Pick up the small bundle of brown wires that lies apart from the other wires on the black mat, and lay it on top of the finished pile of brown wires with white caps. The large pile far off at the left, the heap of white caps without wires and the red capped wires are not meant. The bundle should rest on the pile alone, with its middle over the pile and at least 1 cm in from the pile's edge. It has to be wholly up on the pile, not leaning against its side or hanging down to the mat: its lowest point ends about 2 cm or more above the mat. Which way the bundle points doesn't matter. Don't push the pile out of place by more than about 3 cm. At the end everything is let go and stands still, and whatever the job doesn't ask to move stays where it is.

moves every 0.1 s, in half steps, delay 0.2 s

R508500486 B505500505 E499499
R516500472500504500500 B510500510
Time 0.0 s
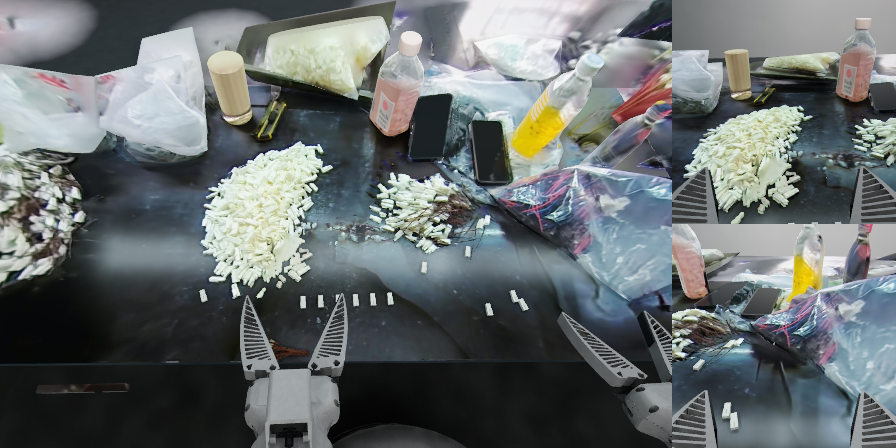C563 R611636281501546589600497501119e603610125 L491625282495541591600504503119e487609125 E500530

R522508462498506500500 B515500514
R522510462 B519500516
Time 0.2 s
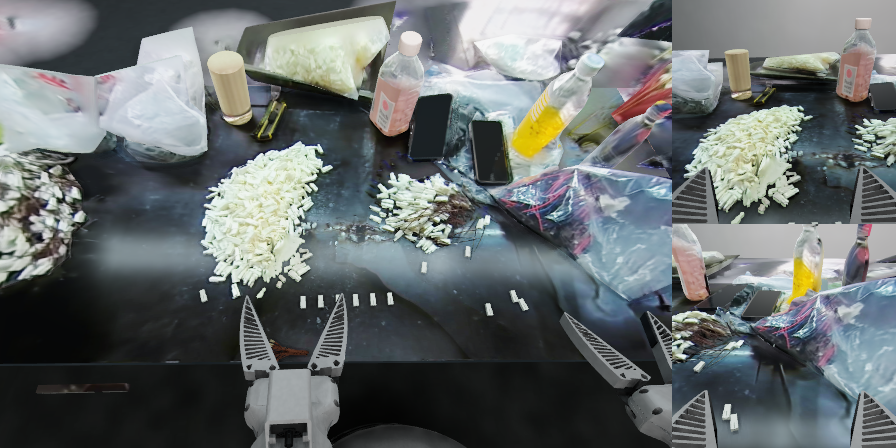C563 R611635280501545589600497501119e603610125 L490625282495541591600504503119e487609125 E500530

R525508462498506500500 B521500516
R523508461498506500500 B521500516
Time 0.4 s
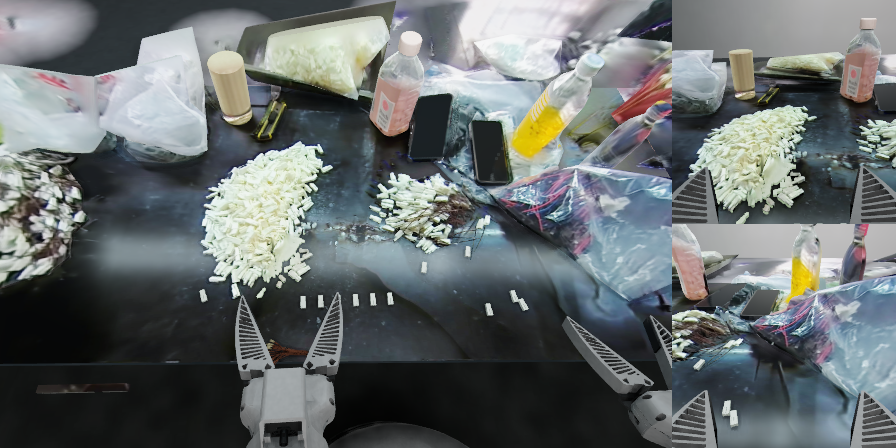C563 R612635279501546589600497500119e604612124 L488625283494541591600504505119e487609126 E500530

R521508461 B522500517
R526510461498506500500 B522500517
